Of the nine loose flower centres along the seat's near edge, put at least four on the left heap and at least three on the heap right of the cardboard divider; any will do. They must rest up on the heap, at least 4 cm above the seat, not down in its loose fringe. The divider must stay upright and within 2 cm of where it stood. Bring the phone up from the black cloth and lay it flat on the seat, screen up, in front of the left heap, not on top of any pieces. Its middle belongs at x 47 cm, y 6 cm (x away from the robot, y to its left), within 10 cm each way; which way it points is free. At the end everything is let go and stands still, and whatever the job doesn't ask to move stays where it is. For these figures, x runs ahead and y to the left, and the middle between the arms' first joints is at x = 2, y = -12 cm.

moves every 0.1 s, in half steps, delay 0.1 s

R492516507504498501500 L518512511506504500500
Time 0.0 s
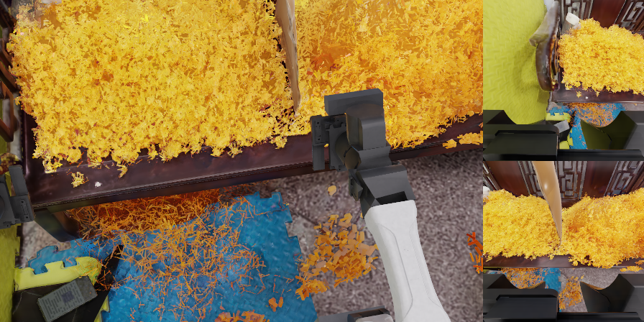C568 R541765361485567573598502518073 L389768333487569571598500517074

R483530513511494503500 L534526521510508499500
R468562524520490504492 L564552539521516500493
R455584532525486505492 L586578549525520499493
R443594546534482509490 L601588564531522499493
R437588561543480510500 L602580576539522499500
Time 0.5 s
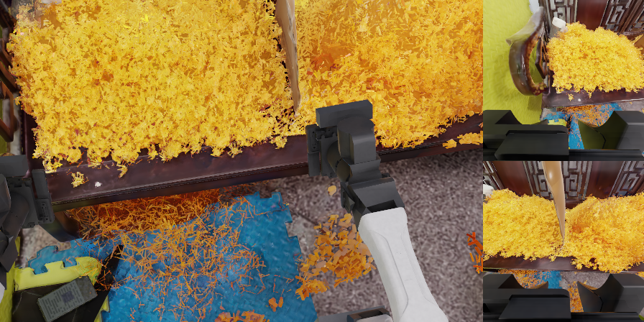C568 R536779363480561576597503523064 L402779338497562578600499504065

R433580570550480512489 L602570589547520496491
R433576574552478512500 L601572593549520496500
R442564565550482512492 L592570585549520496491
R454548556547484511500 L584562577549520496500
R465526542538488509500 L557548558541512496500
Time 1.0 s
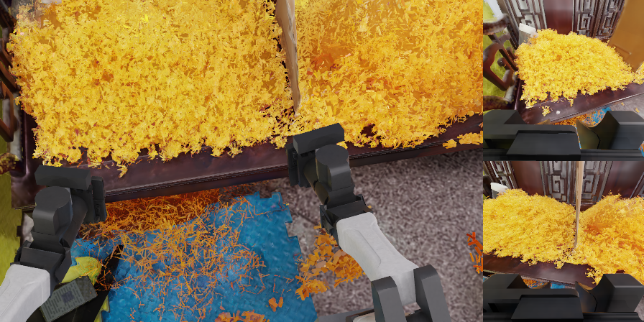C568 R526802372469545584594502533050 L422798352513545589599498486046

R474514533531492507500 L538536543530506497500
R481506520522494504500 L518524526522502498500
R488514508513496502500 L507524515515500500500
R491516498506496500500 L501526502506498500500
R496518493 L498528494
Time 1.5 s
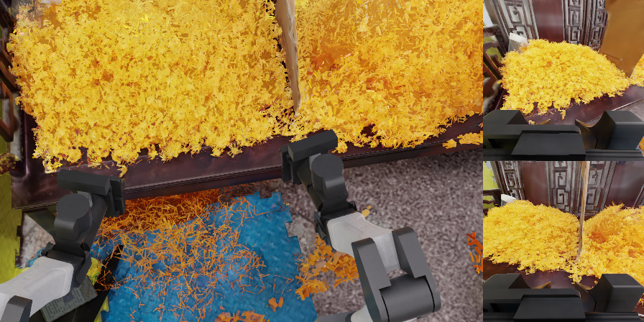C568 R523803377466533588593501536049 L427803358517532593599498483050

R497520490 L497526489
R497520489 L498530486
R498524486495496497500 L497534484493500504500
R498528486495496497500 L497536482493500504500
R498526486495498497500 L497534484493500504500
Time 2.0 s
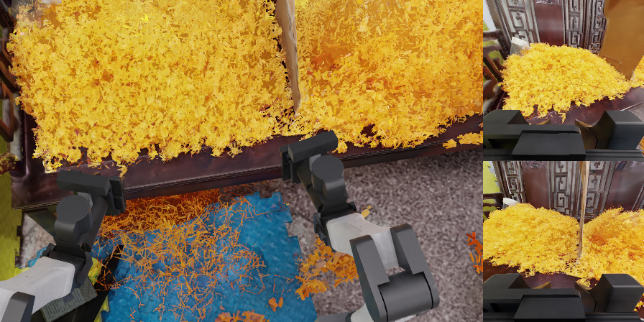C568 R523803377465530589593501536049 L427802359516529594599498483050

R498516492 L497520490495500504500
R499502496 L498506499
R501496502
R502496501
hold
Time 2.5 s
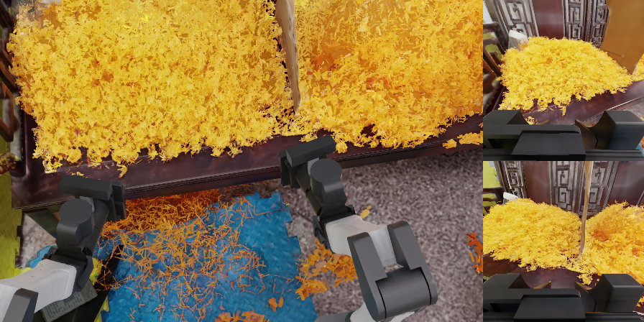C568 R523806376465533588593500537049 L427806357516532593599499483050

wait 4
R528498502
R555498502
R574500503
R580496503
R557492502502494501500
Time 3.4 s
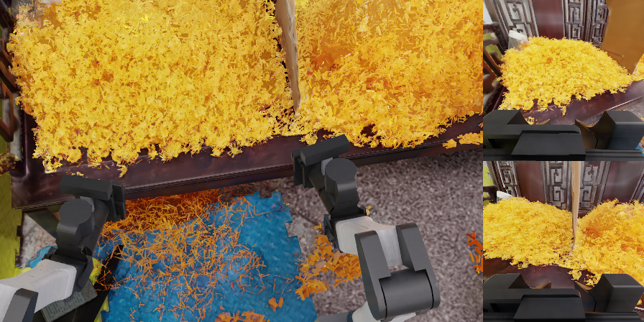C568 R534807376468534589594501534049 L427806357516532593599499483050

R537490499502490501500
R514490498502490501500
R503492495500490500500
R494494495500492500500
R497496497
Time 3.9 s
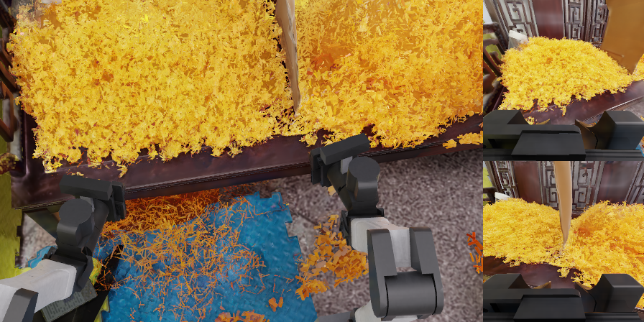C568 R539806377465532588593500537049 L427806357516532593599499483050

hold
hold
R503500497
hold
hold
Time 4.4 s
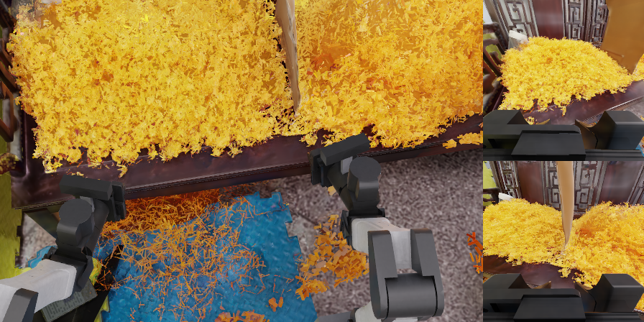C568 R539806376464532587592501538049 L427806357516532593599499483050

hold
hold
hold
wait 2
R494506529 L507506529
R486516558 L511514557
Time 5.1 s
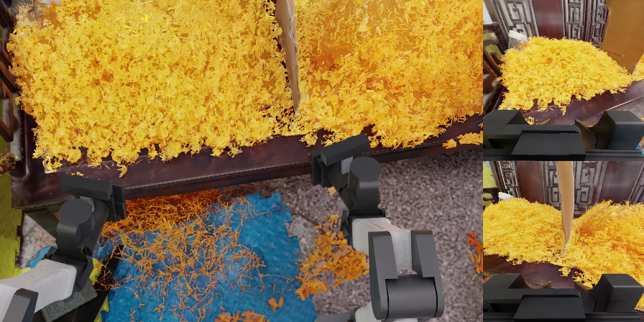C568 R538806376464533587592501538049 L427806358516532593599499483050

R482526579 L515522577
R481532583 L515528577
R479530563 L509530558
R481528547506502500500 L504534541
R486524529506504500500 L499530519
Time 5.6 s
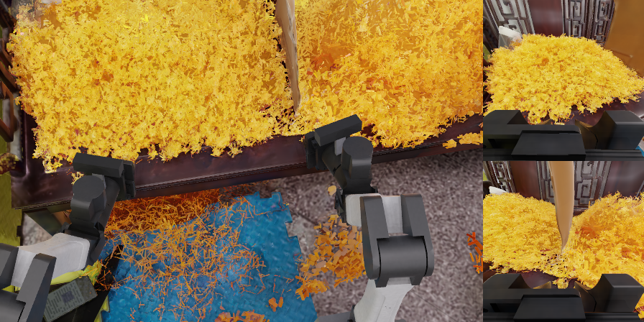C568 R537813388463535586592501539049 L431812371516532593599499483050

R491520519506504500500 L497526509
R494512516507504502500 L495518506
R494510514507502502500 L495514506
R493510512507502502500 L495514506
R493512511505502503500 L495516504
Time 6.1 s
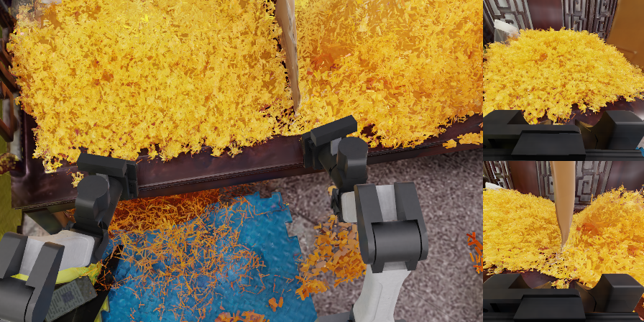C568 R536817390464535586592501539049 L431816372516532593599499483050

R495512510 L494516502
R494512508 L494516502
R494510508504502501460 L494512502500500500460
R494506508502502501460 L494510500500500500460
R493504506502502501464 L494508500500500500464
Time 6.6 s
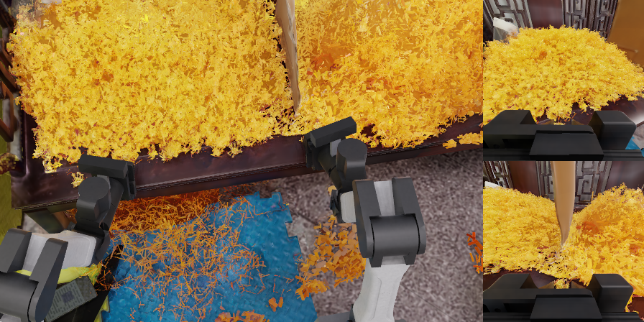C568 R536819390464534587592501539028 L431818372516532593599499483026

R493504506502502501481 L494506500498500501486
R493504506502502501481 L493510498498500501493
R493504506502502501481 L493510498496500501493
R495504506 L495510497496500501493
R497504503 L497508497
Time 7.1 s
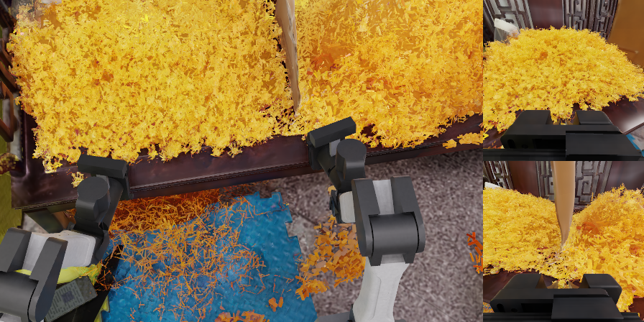C568 R535819391464533587592500538019 L430818373516531594599499484008

R498504501 L499508496
R499504498 L501506498
R499504498 L499506498
R499504498 L499506498
R499504498 L499506498
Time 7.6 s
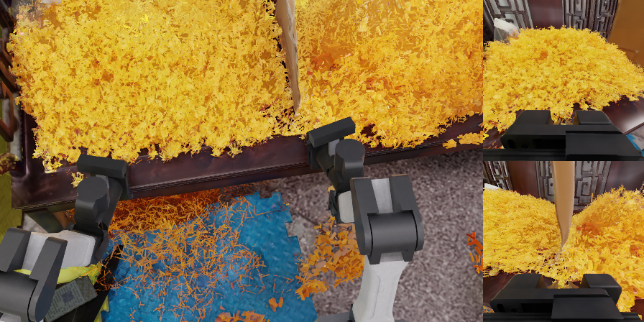C568 R535819391464532588593500538019 L430818373516531594599499483008

R499504498 L499506498
R499504498 L499506498
R499504498 L499506498
R499504498 L499506498
R499504498 L499506498
R499504498 L499506496
R499504498 L499506496
R499504498 L499506496
R501504498 L499506496
R501504498 L499506496
R501504498 L499504496
R499504498 L499504496
R501504498 L499504496
L499504496
L499504496
L499504496
L499504496
L499504498
L499504498
L500498500504500499493
L501490502508500498493
R500478494502500501490 L500476500510500497493
R502452491507500504490 L501462498510500497493
R516404489512504505490 L502436493512500498493
R527358494517508507490 L504412493514500498493
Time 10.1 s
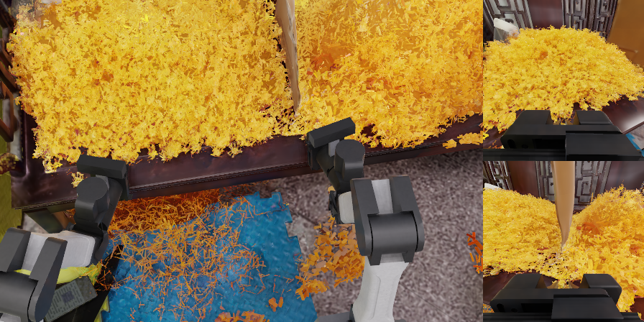C568 R535818390464533587593501538019 L430818372516532593599499483008

R556328519519516507490 L509380508516502497493
R586330537514526504490 L513354530520502496493
R607358550505532503490 L520356559513504496493
R615380551496534501490 L527362582508506498493
R620408554492536502490 L529376591502508499493
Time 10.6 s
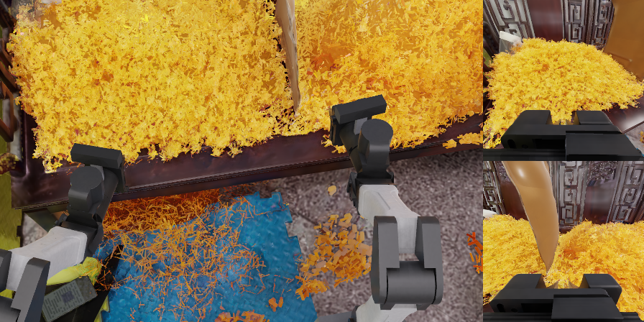C568 R550788398477525594597500524019 L432801377517532593598499483008

R628422560492536502490 L528396586496510501493
R634444571494538502490 L526426586494510502493
R637470580492538500490 L524456589490508503493
R635492583490536501490 L525480591490506503493
R635492583492536502490 L526482593494504502493
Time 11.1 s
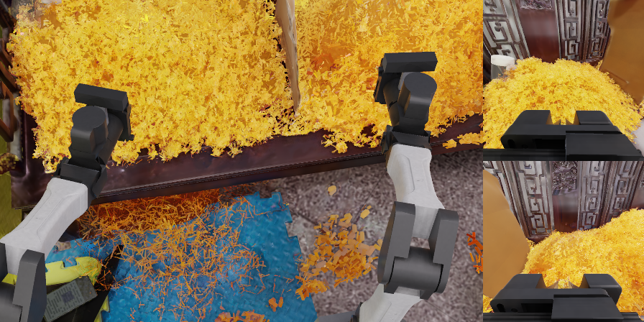C568 R574778412497528596600501503019 L437786394520534592598499479008

R637482587496536501490 L522482587
R639470588500538500490 L520480582506504500493
R636466585500536500490 L514494561508504500493
R632470579500536500490 L512504547510502499493
R603498557498530501490 L507508531510502499493
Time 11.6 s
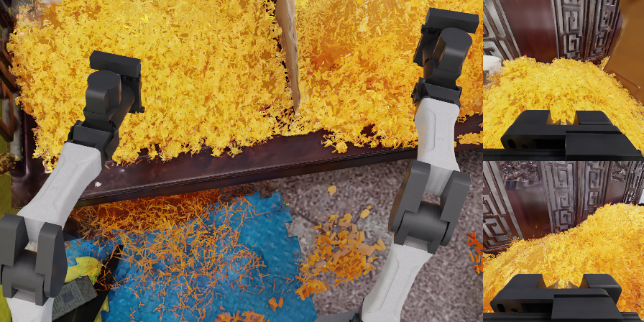C568 R603778435520532593598500479019 L440791409520540589598499478008

R575526536498522501490 L506500527512502498493
R539544513496514501490 L506484527516502497493
R521542508498508501490 L506474527520502496493
R514518506504506499490 L506476527520502496493
R512496507508504498490 L506480527520502496493
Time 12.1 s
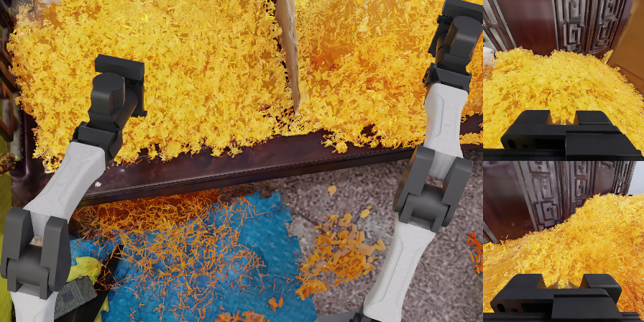C568 R611789439527537589596500471019 L441796409520542588598499478008

R512484505510504497490 L506480525518502497493
R512484505510502499490 L504480522516502497493
R512484505510502499519 L504480520516502497523
R510484505510502499519 L504480520514502498523
R510484505510502497518 L504480520514502498521
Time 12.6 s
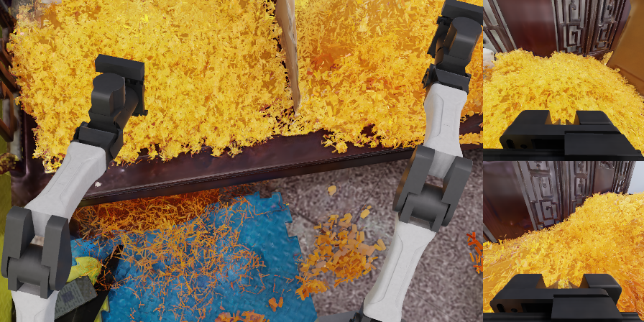C568 R611789439528537589596500470037 L441796410520541589598499478030

R510482505510502497500 L504480520514502498500
R509482503508502498500 L503480518513502496500
R509484503506502498500 L503482516511500497500
R509486502 L502482512510500497500
R504488501 L502482508508500498500
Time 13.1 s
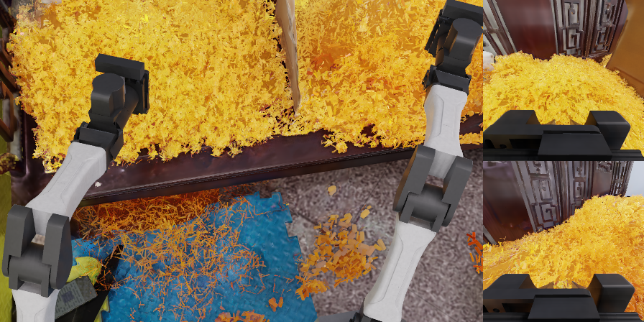C568 R612788439528534590595500470038 L441796412521538590597499477030

R500492500 L501486504
R498494501 L501492502
R498494501 L499496498
R498494501
R498494501
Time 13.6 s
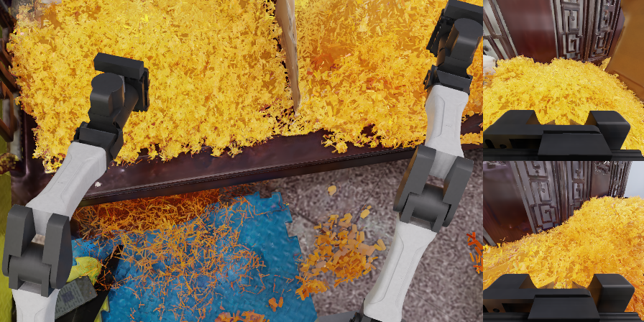C568 R613788439529534590595500469038 L441794413522535591597499477030

R498494501
R498496501
R498496501
R498494501 L500494500
R498496501 L500494500
R498496501 L502494499
R498496501 L502494499
R498494501 L500494500
R500494500 L500494500
R500496500 L502494499
R500496500 L500494500
R500496500 L500494500
R500496500 L500494500
R500496500 L500494500
L500496500
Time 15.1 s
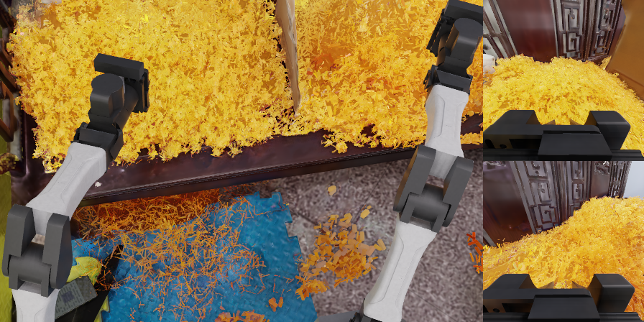C568 R613787440529533590595500469038 L441795412522535591597499477030

L500494500
L500496500
L500494500
L500494500
L502494499
R497474497 L500482500
R496448493 L499472498
R462440465502494499500 L499456496
R429438438504488499500 L500436494
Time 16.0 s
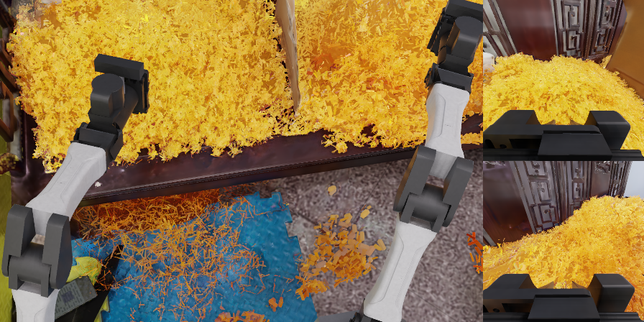C568 R613785438529535589595500469038 L441795411521538590597499477030

R396454410504480499500 L494434475504496501500
R374466413508474498500 L489440455506494500500
R363482418510470499505 L482466432504492501506
R365492417510468497505 L479496423502488499506
R368496416510470497505 L476516426502486499506
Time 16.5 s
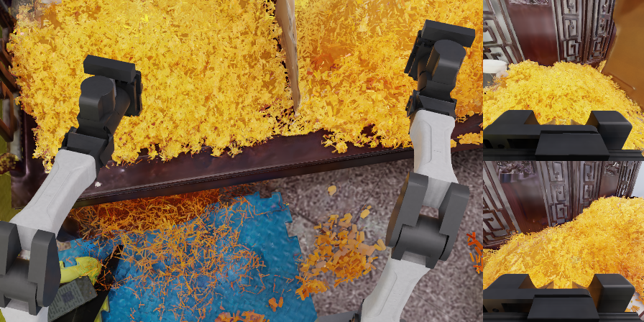C568 R593781419519538591598501479040 L438785403520536591598499479034

R372492413511470497500 L471522429504486499500
R370488416511470497500 L468516434508486498500
R368490416512470498500 L463504438510486497500
R364500424512470498500 L458496444514486498500
R361516427510472499500 L457496446514486498500
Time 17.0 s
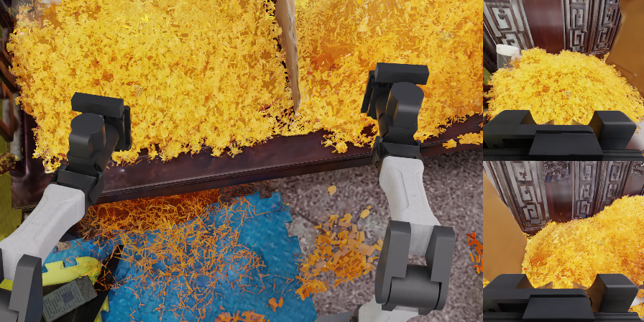C568 R564781398501536593600501499042 L431790385514539591599500485037

R360532437508474500506 L452502445512484498506
R362540443506476500506 L446506445510484497506
R364538451506478500505 L445510443510484497505
R365534455506480500500 L445510443510484497500
R363522460509482502500 L447510443510484499500
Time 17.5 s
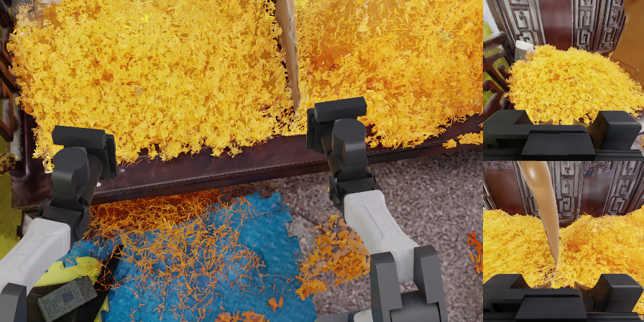C568 R532790385481537591598500521048 L422793371508537593600500492043

R361518462509484503500 L449510442510484499500
R362520466507484502500 L449510442510484499505
R363528468502486501500 L447510441508484498505
R363534468500486500500 L449512447508486498500
R360522473502486501500 L452514450508486498500
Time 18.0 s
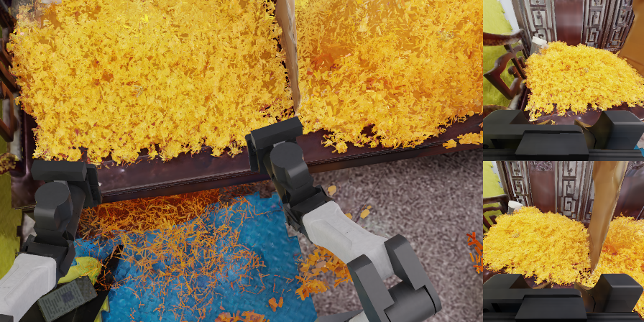C568 R504793377467535588593499536048 L413796358501535594600500498048

R355510477506484505500 L463522459508488498500
R356506478506484507500 L471530467506490498500
R362514479504484505500 L482532480506492498500
R370522476503484503500 L484530488506494500500
R406540484501490504500 L489526497506494500500
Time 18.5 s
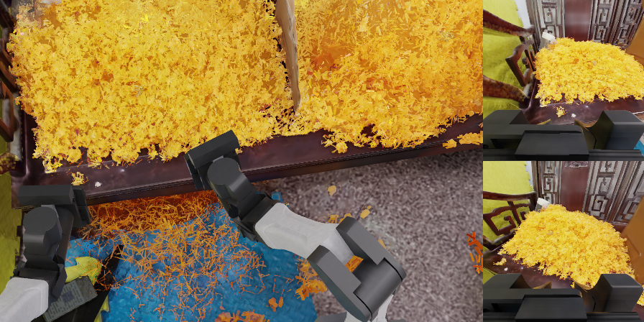C568 R473796370454534582587499550048 L408800350497534594600500503048

R436554490501494504500 L489532499504496499500
R470558498 L491534498
R486552502 L491534498
R493528506503504503500 L495526497
R497514505504502505500 L498520499
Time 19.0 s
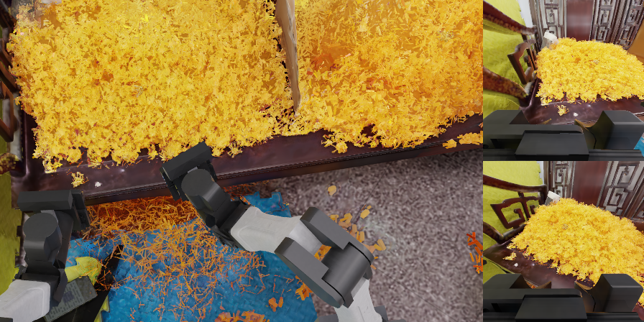C568 R463805368450535579585499553048 L406804350496532595600499504048

R499508502 L497516497
R498510501 L497518497
R500514500 L497520497
R501516498 L496522495
R501518498 L498520494
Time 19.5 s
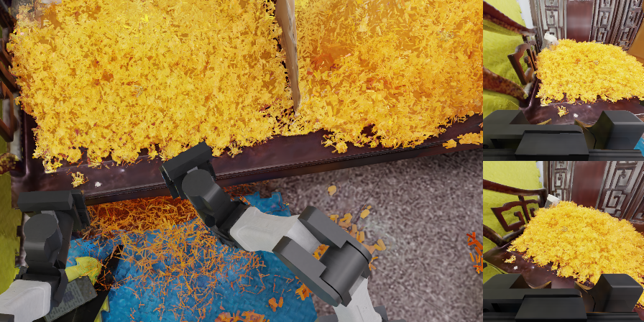C568 R462804368450532580585500553048 L406804350496531595600499504048

R503518497 L499512496
R505514496
R503508497
hold
hold
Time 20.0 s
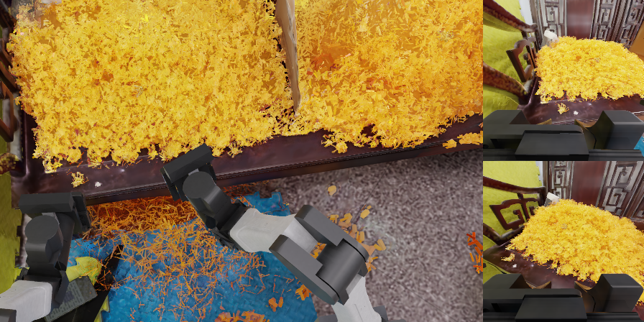C568 R462806368450533580585500553048 L406806350496532595600499505048

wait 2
R483512526 L496510528
R465524552 L494518558
R449532574 L491522582
R447528581 L493510594506500500500
R461522566 L499502580511502501500
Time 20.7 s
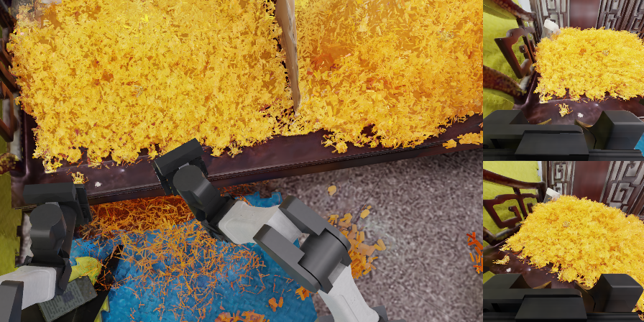C568 R456812376451533580585500552048 L404813358493536593600500508048

R473524548 L504504561511504501500
R484526524 L505506536508504500500
R489522512 L503504524508504500500
R492512509 L504496520508504500500
R493502511 L504492520508504500500
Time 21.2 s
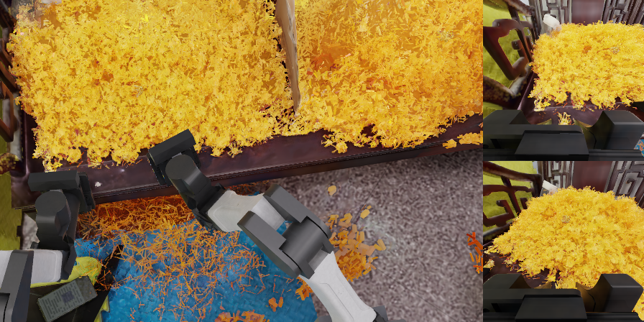C568 R453819381451535580586500552048 L404818363493535593600499508048

R493502511 L505494517508504500500
R492506509 L505498515506506500500
R494510508 L504500513504506501500
R496514507 L505504511
R497512505499498496460 L505504509501504502460
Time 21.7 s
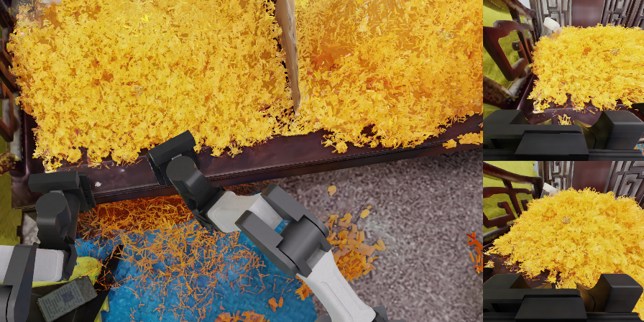C568 R453819382451532581586501552048 L404818364493532594600499508048

R497512505499498496460 L505504509501504502460
R497512503497496497464 L506504507499504502466
R496514501497496497481 L506506505498504501487
R498514501496496495481 L506506505496504501487
R500514500496498495485 L506504505496504501487
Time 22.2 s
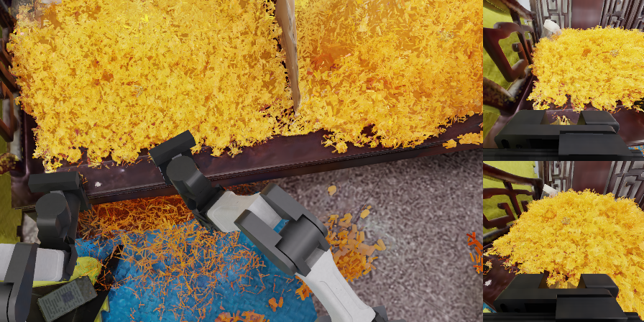C568 R452819382450531581585501552016 L404818365493531595600498508014

R501514498496498495485 L505506503
R503512497496498495485 L504506501
R505512496 L504506499
R505512496 L504504499
R505512496 L504504499
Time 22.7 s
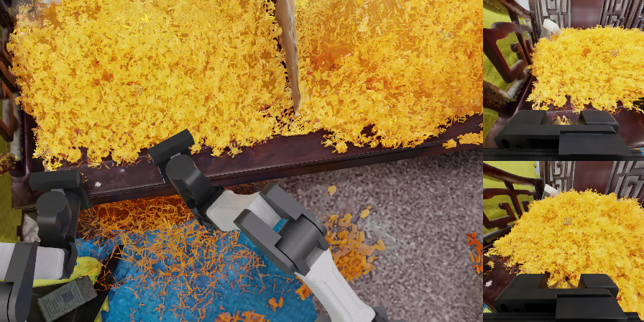C568 R452819383450531581585501553016 L404818366494531595600499507014

R505512496 L503504497
R505512496 L501504498
R505512496 L501504498
R505512496 L501504498
R505512496 L501504498
R505512496 L501504496
R505510496 L501504498
R505510496 L501504498
R505510496 L501504498
R505510496 L499504496
R505510496 L499504496
R505510496 L501504498
R505510496 L501504498
R505510496 L501504498
R505510496 L499504498
R505510496 L501504498
R505510496 L501504498
R505510496 L499504498
R505510496 L499504498
R505510496 L499504498
R505510496 L501504498
R505510496 L499504498
R502496501505500503490 L500494500504500501490
R502482506512500507490 L499484502511500501490
R502456501512500507490 L501474502511500501490
R501432498512502507490 L499464502513500500490
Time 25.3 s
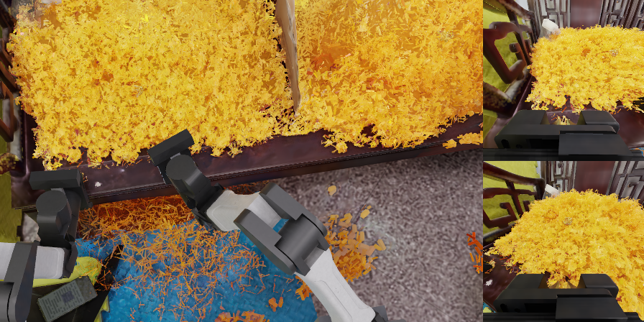C568 R452819382449530581584500554016 L404818366494531595600499506014

R519392494511504507490 L498448501513500500490
R538352493511506509490 L498432501513500500490
R579346506514514512490 L499408504517500501490
R609344528518522520490 L502386514521498502490
R633364540521526523490 L511378530521502502490
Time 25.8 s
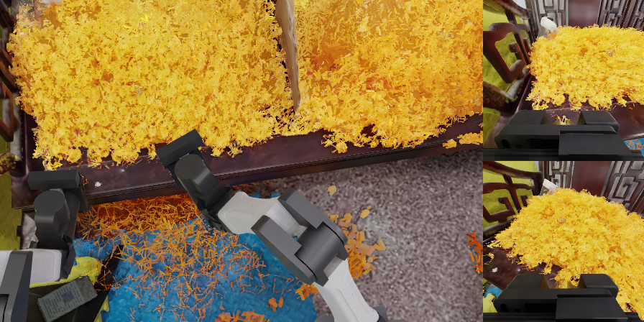C568 R462813378453538580585496552015 L405815364496534594600499505014

R644384541521528521490 L519380542520504503490
R640392535521524521490 L535390562515508502490
R629386534523522522490 L546396572513512502490
R626378537527520521490 L551404572511514501490
R627376539529520521490 L551412572509514502490
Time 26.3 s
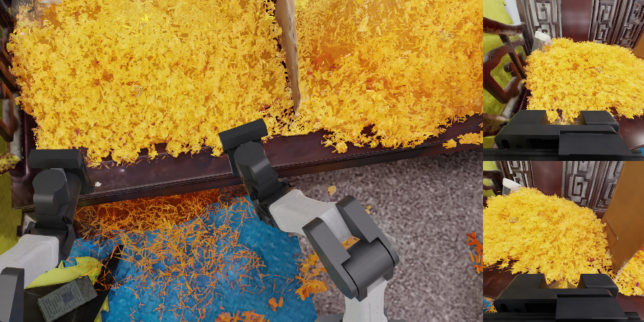C568 R501807382472541587595497532015 L411801372502534594600499498014

R627378541529518519490 L548424571506512500490
R629382541527518515490 L550434571504512501490
R626378546527516513490 L550444569502514501490
R626376550528516510490 L548444569502514501490
R624372557528516508490 L544444577504512501490
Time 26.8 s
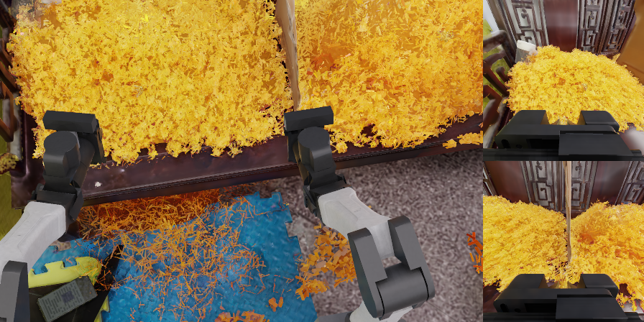C568 R533800387487542590599499514015 L421793385511538592599498489014

R620362566529516506490 L539442582507510502490
R618352582531514505490 L534446586509506502490
R617350592532514503490 L528450588511502501490
R617366605532516501490 L522456587511500501490
R614392610527516498490 L518458589513500500490
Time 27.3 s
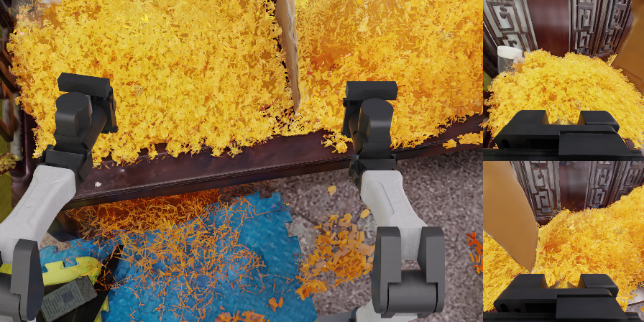C568 R562788399501541591600501498015 L427789400516541590599498484014

R610418615520516498490 L514466581513498500490
R609422622520518498490 L513472571515498502490
R611416627524518495490 L508484554515498502490
R614410629525520494490 L507490544517498501490
R613408627525520493490 L506490536517498501490
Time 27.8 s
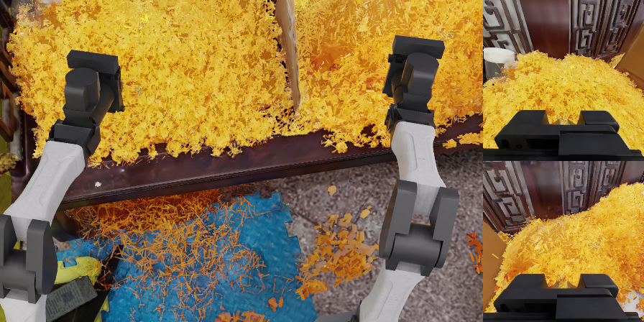C568 R585788420513544589599501485015 L429793409516544589599498484014

R614410623525522493490 L506482534521498500490
R587436597523518493490 L506470536523498499490
R563462571523514493490 L506468536525498499490
R534478544521510494490 L506472534525498499490
R517476537523506493490 L506476534523498499490
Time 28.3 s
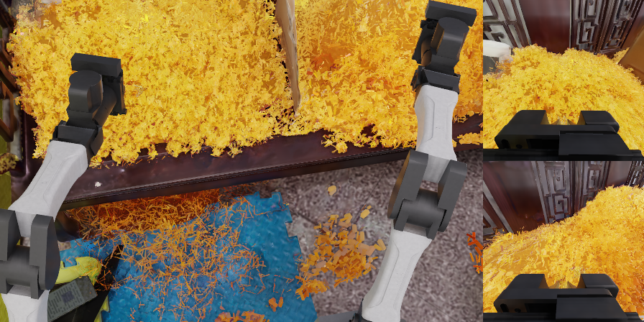C568 R601789434520544587597501477015 L429796409516544588599498484014

R514468531523506493490 L505480530521498500490
R514476531523506493490 L504482528521498500490
R512476528521506494490 L504482526519498501490
R510476526519506494490 L504482526519498501490
R509476522517506495519 L505482524516498499519
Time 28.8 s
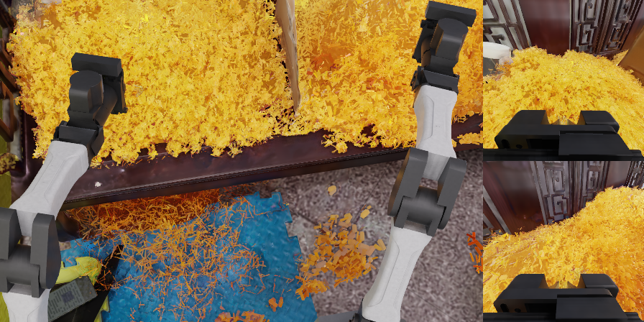C568 R601790436521542588597501477015 L429796410516543589599498483014

R509476522517506495519 L505482524516498499519
R509476522517506495518 L505482524516498499518
R501476523518502497500 L502484520515496500500
R502476522518502497500 L501482516513498500500
R504476520516502497500 L502484512510498499500
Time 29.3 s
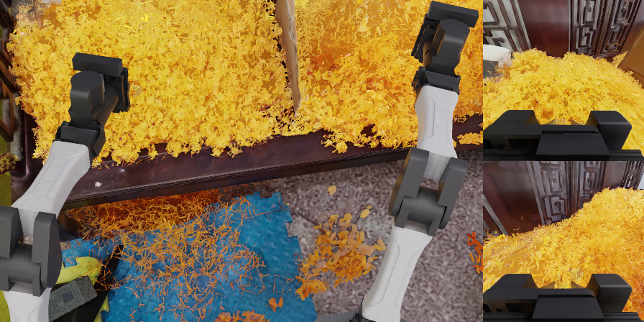C568 R603790436523541588597500475034 L430796412516540590599498483031

R503476518513502496500 L500484508508498500500
R502476514511502497500 L498484507506498500500
R502476512511502497500 L497486505
R501478510510502497500 L496490501
R500478508508500498500 L496492501
